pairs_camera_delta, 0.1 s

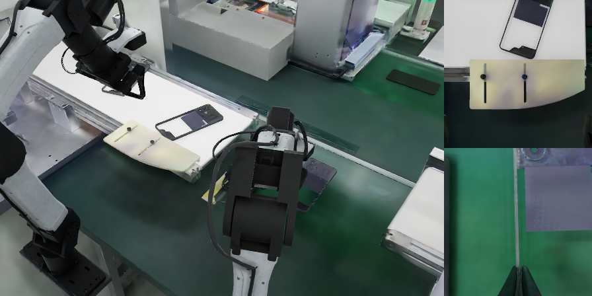R 149 89 1024, 26 40 88, 81 41 -43, 3. L -208 -132 918, 29 42 86, 80 39 -45, 98. Camera 822, 0 -74 -67

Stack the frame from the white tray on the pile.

R: position x=-4 y=+21 z=+24 rotation rx=-1.1 ry=+0.8 rz=-0.1 grip=-3 | L: position x=+0 y=+0 z=+0 grip=+1
